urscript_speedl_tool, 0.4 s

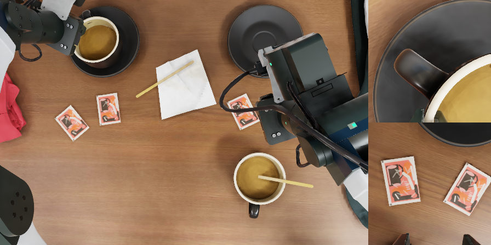R 122 566 81, -7 97 24, 95 -1 31, 34. L -255 650 256, 23 92 31, 88 -6 -48, 9. Camera 718, -6 99 10, 100 6 0

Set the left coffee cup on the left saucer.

speedl(in_tool([0.000, 0.000, 0.000, 0.00, 0.00, 0.00]), a=5) # right
rq_move(159) # right
speedl(in_tool([-0.011, -0.003, 0.026, 0.00, 0.00, -0.01]), a=5) # left
rq_move(255) # left
